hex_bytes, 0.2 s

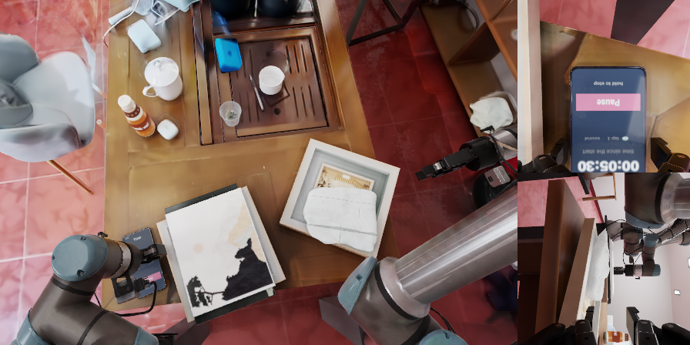R 421 756 238, -94 14 -31, -14 -99 -2, 38. L -300 844 24, 0 100 0, -93 0 -37, 87. Camera 851, 0 95 30, 100 0 0

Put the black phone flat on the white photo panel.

80080080080080080090E80080080080080080077B
